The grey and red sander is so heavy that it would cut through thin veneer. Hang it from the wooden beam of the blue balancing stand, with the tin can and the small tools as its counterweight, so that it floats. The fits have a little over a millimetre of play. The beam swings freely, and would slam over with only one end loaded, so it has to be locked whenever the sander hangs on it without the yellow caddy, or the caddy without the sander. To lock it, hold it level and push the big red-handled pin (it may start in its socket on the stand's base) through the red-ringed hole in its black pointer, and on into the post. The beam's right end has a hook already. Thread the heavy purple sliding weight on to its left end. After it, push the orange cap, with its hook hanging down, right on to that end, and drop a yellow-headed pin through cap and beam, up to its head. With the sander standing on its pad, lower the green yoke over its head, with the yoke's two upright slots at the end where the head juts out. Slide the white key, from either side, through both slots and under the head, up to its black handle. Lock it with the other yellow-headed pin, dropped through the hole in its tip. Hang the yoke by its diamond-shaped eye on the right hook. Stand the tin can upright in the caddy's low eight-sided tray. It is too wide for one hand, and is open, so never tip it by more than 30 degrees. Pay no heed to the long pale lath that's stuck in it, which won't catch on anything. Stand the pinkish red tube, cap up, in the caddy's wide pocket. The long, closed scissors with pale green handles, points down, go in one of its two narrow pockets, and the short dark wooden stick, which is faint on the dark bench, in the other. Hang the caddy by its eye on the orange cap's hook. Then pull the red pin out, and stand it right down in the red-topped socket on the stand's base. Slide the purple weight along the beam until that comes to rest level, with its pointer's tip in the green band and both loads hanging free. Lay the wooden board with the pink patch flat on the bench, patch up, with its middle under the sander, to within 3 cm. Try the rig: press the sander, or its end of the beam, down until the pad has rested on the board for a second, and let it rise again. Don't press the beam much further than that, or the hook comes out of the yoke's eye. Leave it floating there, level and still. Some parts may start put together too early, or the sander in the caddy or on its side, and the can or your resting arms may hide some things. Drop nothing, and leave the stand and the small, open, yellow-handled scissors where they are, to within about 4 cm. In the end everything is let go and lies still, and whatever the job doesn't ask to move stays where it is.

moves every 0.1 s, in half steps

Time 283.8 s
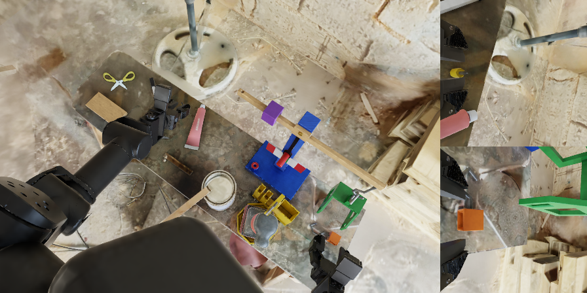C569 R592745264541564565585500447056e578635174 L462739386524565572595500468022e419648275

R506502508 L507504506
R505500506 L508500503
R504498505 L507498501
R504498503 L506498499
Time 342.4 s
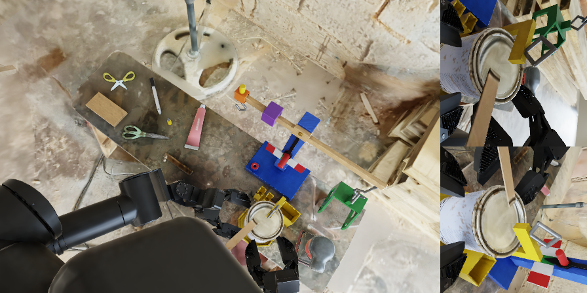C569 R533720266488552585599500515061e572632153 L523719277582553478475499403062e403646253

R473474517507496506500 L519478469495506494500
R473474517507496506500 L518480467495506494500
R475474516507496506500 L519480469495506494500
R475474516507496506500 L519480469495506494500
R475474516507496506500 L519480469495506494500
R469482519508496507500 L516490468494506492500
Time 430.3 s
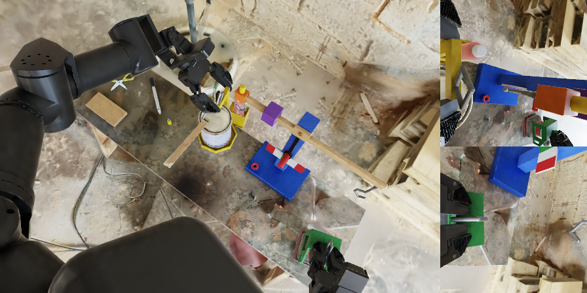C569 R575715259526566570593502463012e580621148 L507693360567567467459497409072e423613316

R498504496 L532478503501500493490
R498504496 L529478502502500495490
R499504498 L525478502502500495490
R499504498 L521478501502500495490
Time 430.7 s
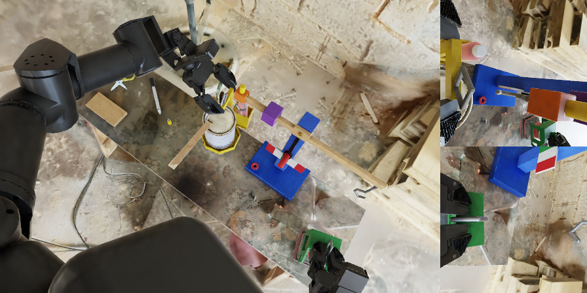C569 R575715259526566570593502463012e580621148 L509693360567566468459498409072e424613316

R499504498 L521480501502500495490
R498504496 L520480500
R498504496 L520482500
R499504498 L518482500
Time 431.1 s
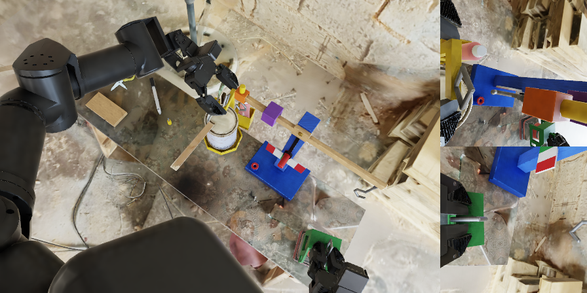C569 R575715259526566570593502463012e580621148 L511693359568566468459498409072e424613316

R499504498 L515482504
R499504498 L514482502
R499504498 L514480502
R499504498 L514480502
R498504496 L514482502
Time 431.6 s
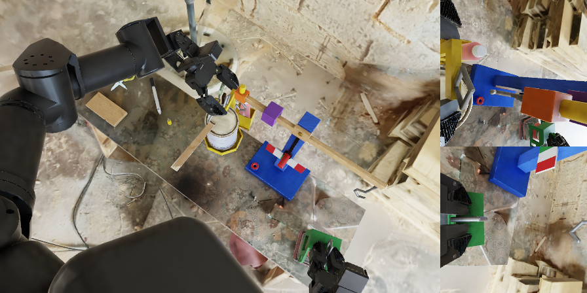C569 R575715259526566570593502463012e580621148 L511693359568566468459498409072e424613316

R499504498 L513482505
R499504498 L511482506
R499504498 L511482506
R499504498 L512480503
R499504498 L514480502
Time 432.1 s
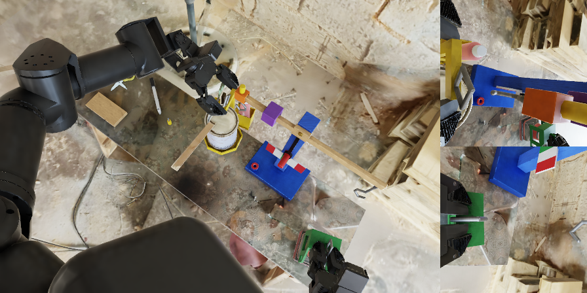C569 R575715259526566570593502463012e580621148 L511693359568567468459498409072e424613316

R499504498 L514480502
R499504498 L513480505
R499504498 L513480505
R499502498 L520480500
R499498498 L529478495
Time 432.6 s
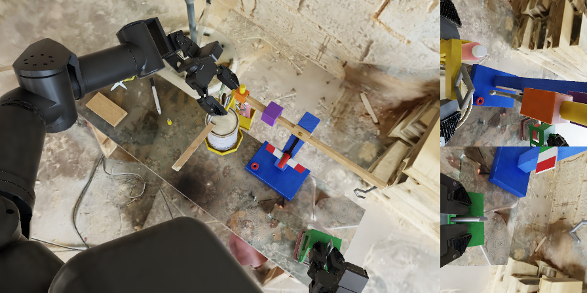C569 R575715259526566570593502463012e580621148 L512693358567567468459498409072e424613316

L537474489501502493490
L539472488501502493490
L539472488
L536472488
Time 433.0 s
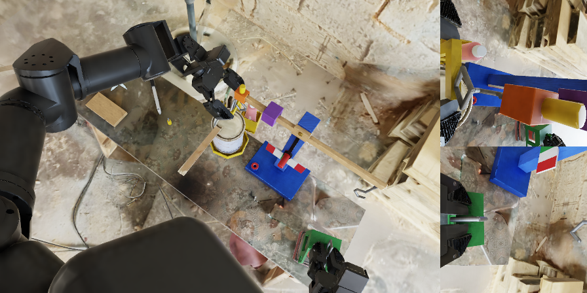C569 R575715258526567570593502463012e580620148 L516693355568566468459498409072e424613317

L533478491
L531486495
L529492495
L528496494
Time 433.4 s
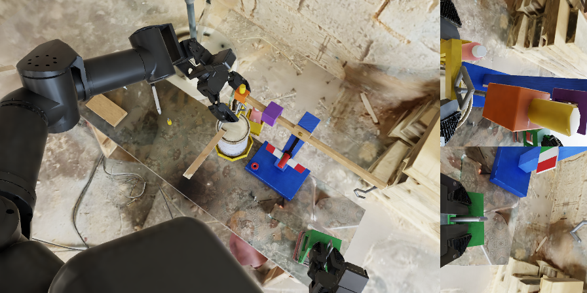C569 R575715258526567570593502463012e580620148 L520693353568566468459499409072e425613316

L519500498
L515500500
L512492503
L512490501
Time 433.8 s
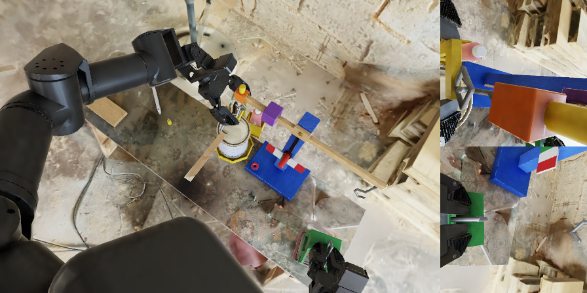C569 R575715258526567570593502463012e580620148 L520696352568566468459498409072e427615316

L510490502
L509492500
L507492501
L504496500
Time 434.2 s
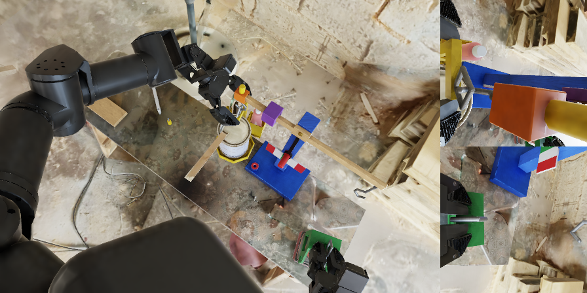C569 R575715258526567570593502463012e580620148 L521696352569565468458499409072e427616316

L503500501
L502504499
hold
hold
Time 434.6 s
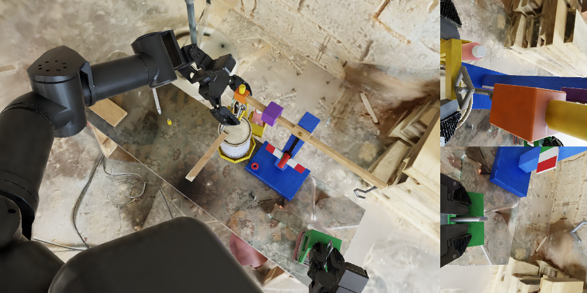C569 R575715258526567570593502463012e580620148 L521696352570564468458500409072e428616315

hold
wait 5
L497502499499500503514
L497502499499500503511
L497502499501500502510
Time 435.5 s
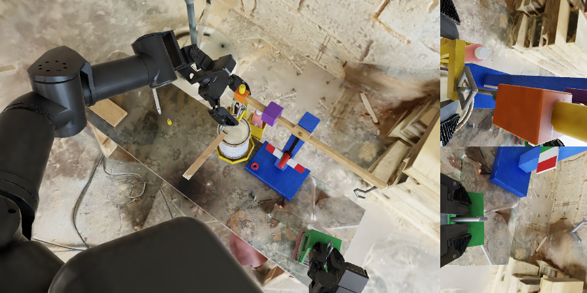C569 R575715258526567570593502463012e580620148 L521697352569565468459499409078e428616315

L502496499502500499506
L501496502
hold
hold
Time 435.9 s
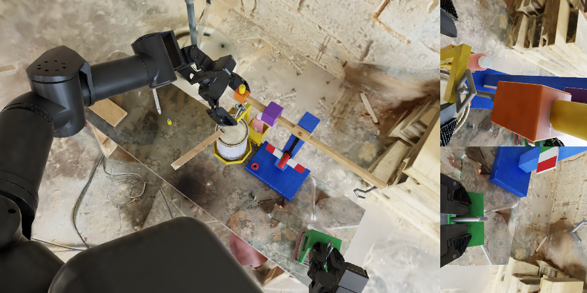C569 R575715258526567570593502463012e580620148 L521697352569565468459500409083e427616315

hold
L487484506
L475472512
L458458524
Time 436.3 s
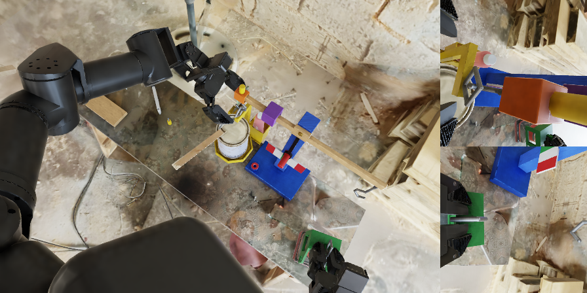C569 R575715258526567570593502463012e580620148 L517694353569565468458499409083e424614316

L451446527
L444470531510506507500
L441498530518512514500
L442522523522516518500
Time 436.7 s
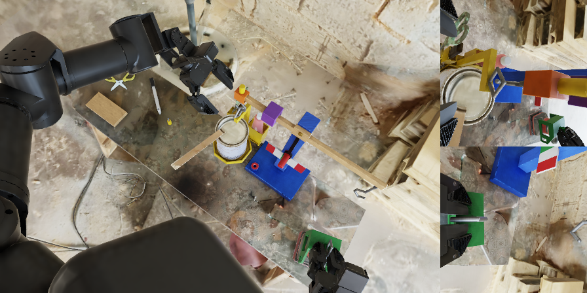C569 R575715258526567570593502463012e580620148 L505691359562572470453504412083e418610317

L440534523525516519500
L463522515515510513500
L464522517515510513500
L451530523521516517500
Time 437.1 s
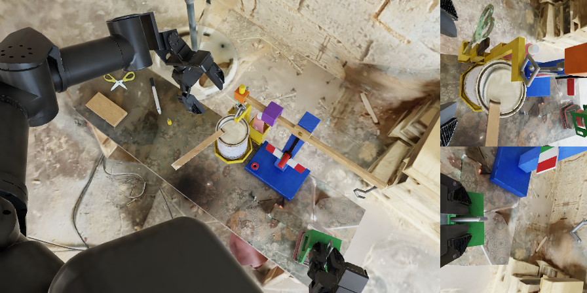C569 R575715258526567570593502463012e580620148 L498697361552581474445508417083e417608317

L462522518515510513500
L462522518515510513500
L452530520522514518500
L465522514517510512500
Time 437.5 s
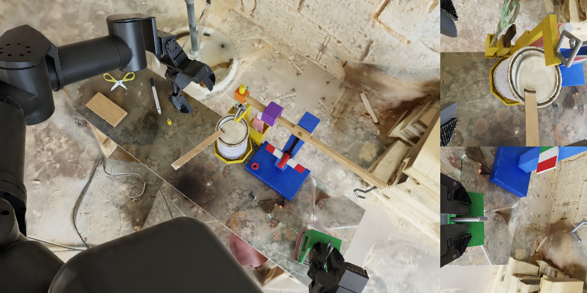C569 R575715258526567570593502463012e580620148 L487704365539590482436512424083e416607317

L465520514517512512500
L454528519521516517500
L464520512515510513500
L465522514515510513500
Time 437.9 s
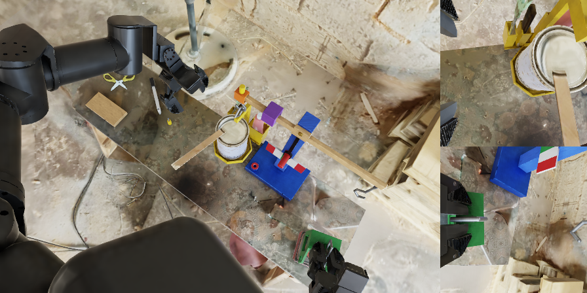C569 R575715258526567570593502463012e580620148 L479709368529595490429514431083e414606317

L454530519521516517500
L464522512515512513500
L464522512515510513500e495488504
L455530521522514518500e495488503
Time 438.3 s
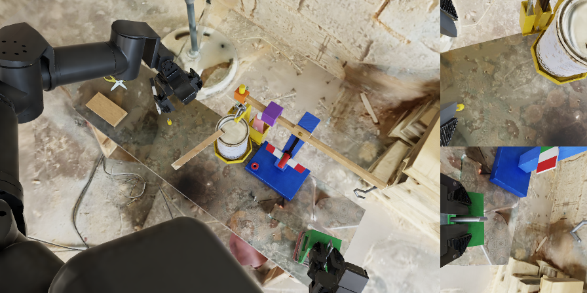C569 R575715258526567570593502463012e580620148 L472714371520598499423515439083e413605317

L462522513516512515500
L464522512515512513500
L452528520521514517500
L463522511515510513500
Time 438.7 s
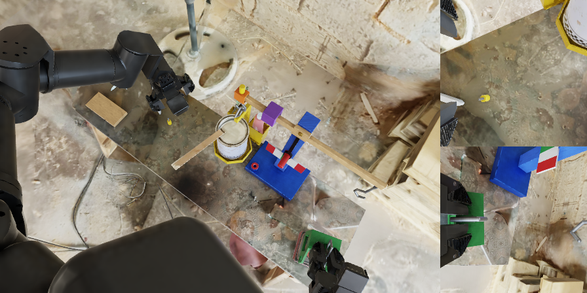C569 R575715258526567570593502463012e580620148 L462721375507599513415512449083e412605317

L464526508513512514500
L453532518519516518500
L464528508513510514500
L467528505512510512500
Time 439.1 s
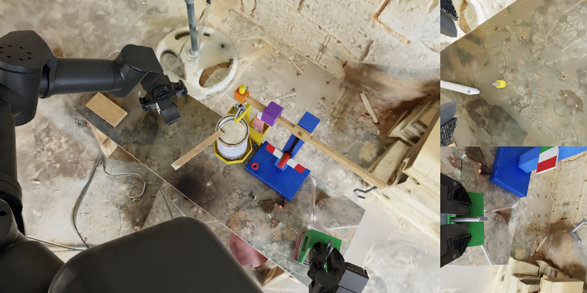C569 R575715258526567570593502463012e580620148 L453726379498597523410509457083e411606316

L467528513518514514500
L463528506516512515500
L475524503511510510500
L479520503509508509500
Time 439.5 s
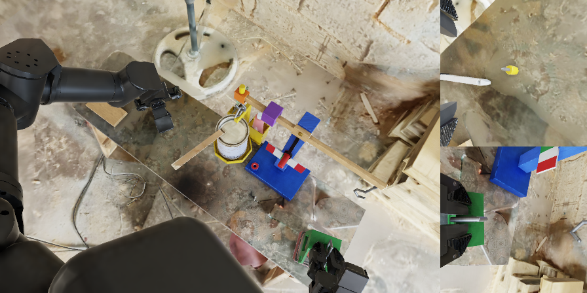C569 R575715258526567570593502463012e580620148 L447730381492594533407505464083e411608315

L479518503509508509500
L482514504508506507500
L486512502504504505500
L492508502504504503500
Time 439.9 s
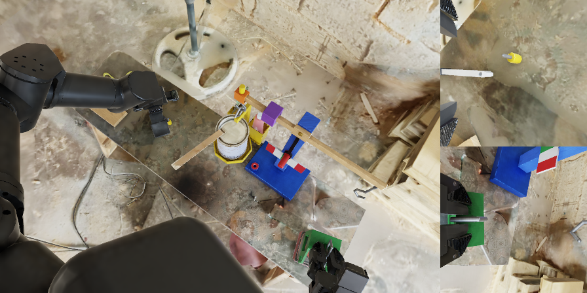C569 R575715258526567570593502463012e580620148 L443733382489591539405502469083e412610314

L495506503504502503500
L494506501504502503500
L496506502504504503500
L494506501
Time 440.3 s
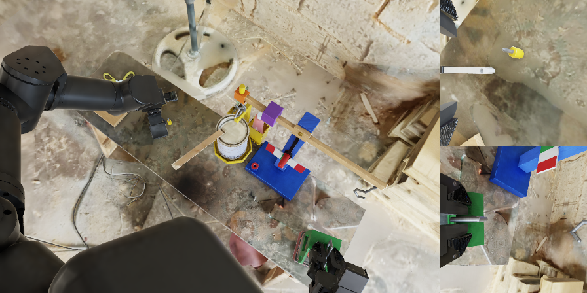C569 R575715258526567570593502463012e580620148 L441734383488590541404500470083e412611314

L494508501504502503500
L496506502
L501504497
hold
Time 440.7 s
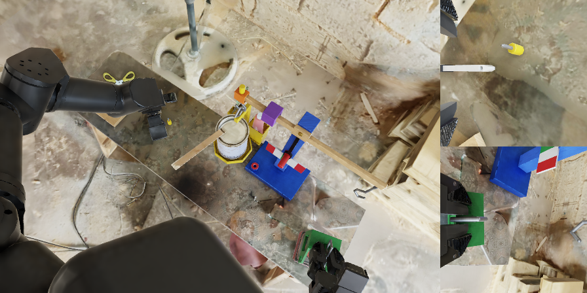C569 R575715258526567570593502463012e580620148 L440735383487589543404500471083e412612314

hold
hold
L502500499500500500460
L502500499500500500460
L500500500500500500460
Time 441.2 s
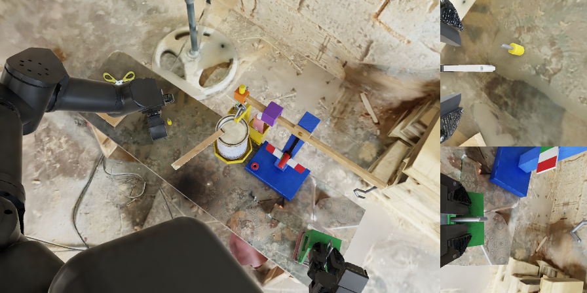C569 R575715258526567570593502463012e580620148 L440735383487589543404500471056e412612314

L502500499500500500471
L502500499500500500487
L502500499500502500494
hold
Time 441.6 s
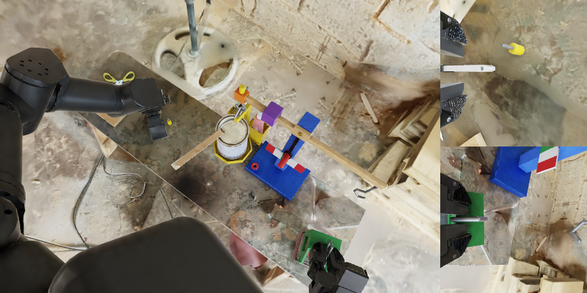C569 R575715258526567570593502463012e580620148 L440735383487589543404500471036e412612314

hold
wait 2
L499512507
L500526513501498497500
L498534514
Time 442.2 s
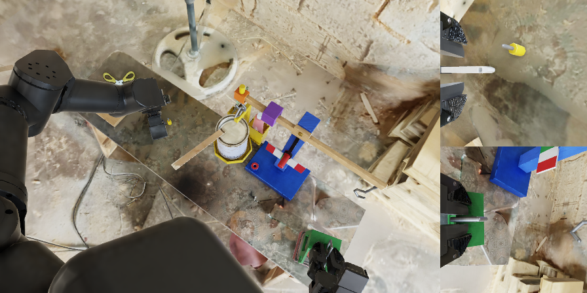C569 R575715258526567570593502463012e580620148 L440738385488589543404501472035e415614314

L496532511
L497526512
L498522510
L500516504
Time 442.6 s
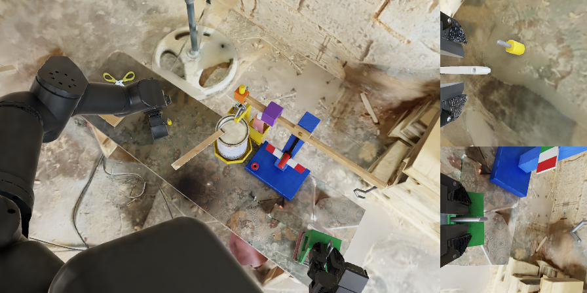C569 R575715258526567570593502463012e580620148 L440742387488589543404501471035e421618313

L499512503
L499512503
L499512503
L499512503
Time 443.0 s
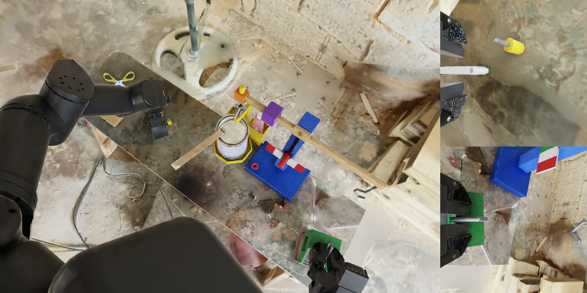C569 R575715258526567570593502463012e580620148 L440744388488589543404501471035e424620312

L497510504
L499510503
L498508501
L501504497
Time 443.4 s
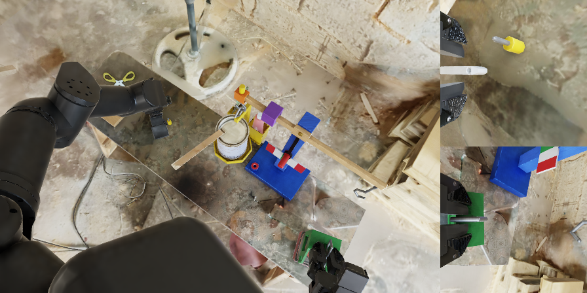C569 R575715258526567570593502463012e580620148 L440746389488589543404501471035e426622312

hold
hold
hold
hold
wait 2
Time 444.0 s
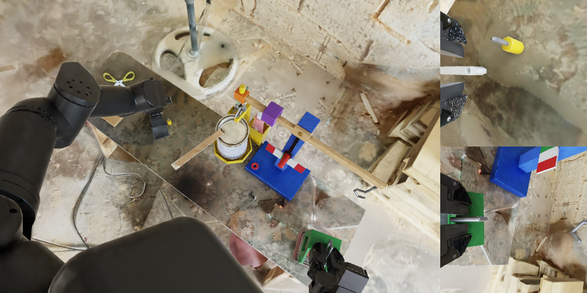C569 R575715258526567570593502463012e580620148 L440746389488589543404501471035e426622312

L497500499500500500465
L497500499500500500465
L500502500500500500474
L502502499500500500490
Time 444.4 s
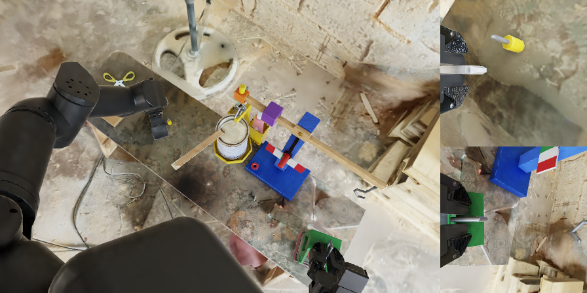C569 R575715258526567570593502463012e580620148 L439746389488589543404501471011e425621312

L502502499500500500490
L502502499500500500490
L502484499
L502466499
L504442503
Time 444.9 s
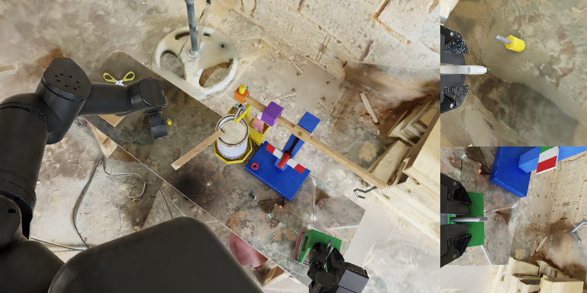C569 R575715258526567570593502463012e580620148 L439742387487589543404500471011e421618313

L504434500
L510446473499494498490
L514462449499488498490
L517478448498490496490
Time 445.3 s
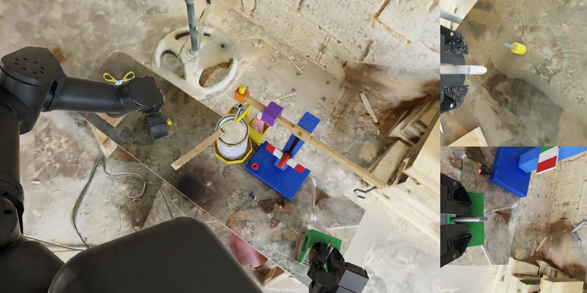C569 R575715258526567570593502463012e580620148 L440733381485590542406500466011e410610314

L515482447498490496490
L509480438499486498490
L515482429499484498490
L514490454499490498490
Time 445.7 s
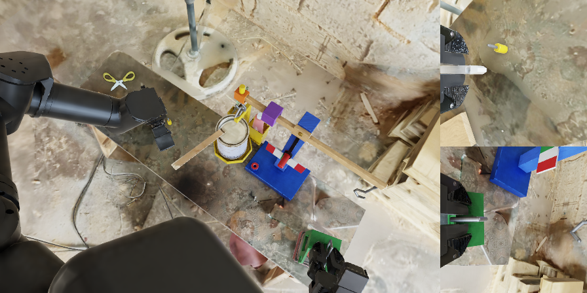C569 R575715258526567570593502463012e580620148 L442729369481590540410500457011e406609312

L521496455499490498490
L523494445500484500490
L535498428497482499490
L529500453498490496490
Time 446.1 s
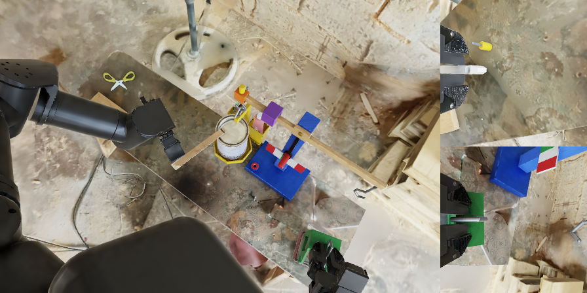C569 R575715258526567570593502463012e580620148 L445728359477590537415500447011e406610312

L534506460499488498490e528514507
L538510454500480500490e545524507
L559514442499482498490
L539510464500488500490
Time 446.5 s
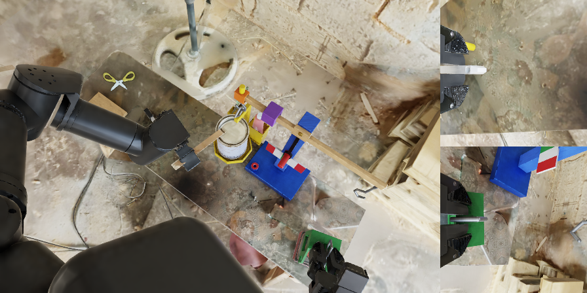C569 R575715258526567570593502463012e580620148 L452730350473590534422501438011e413615312

L535514462500488500490
L542514458502480499490
L555520443499478498490
L537512465500488500490
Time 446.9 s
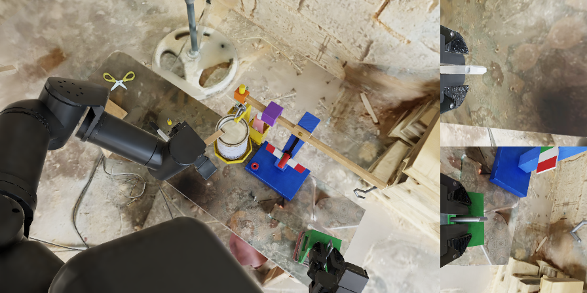C569 R575715258526567570593502463012e580620148 L460733340469590530431500428011e424622310

L535512466500488500490
L539516460501480502490
L557520442500478500490
L539512464500486500490
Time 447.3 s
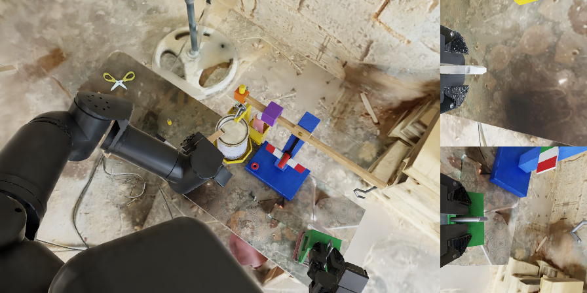C569 R575715258526567570593502463012e580620148 L468736332465590526440500420011e434629307

L535512466500486500490
L537514461502480499490
L551518448499482498490
L534514464500488500490
